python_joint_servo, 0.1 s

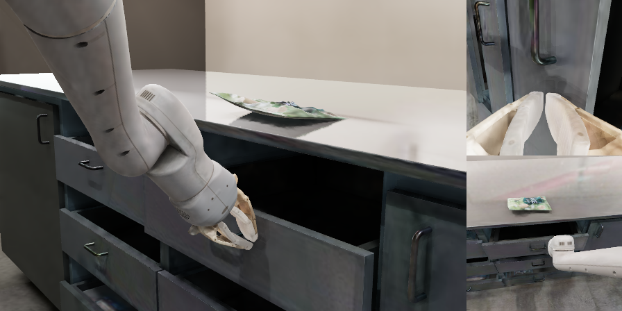R joints -12 22 52 111 -77 38 -2, 587 -76 -170, 68 5 -73, 73 6 68, 0. Camera 113 -742 138, 55 81 -21, 83 -56 0
arm.servo_j([-0.217, 0.387, 0.913, 1.941, -1.352, 0.656, -0.029])
arm.gripper.move(0.000)

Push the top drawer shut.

arm.servo_j([-0.208, 0.411, 0.893, 1.903, -1.372, 0.648, -0.035])
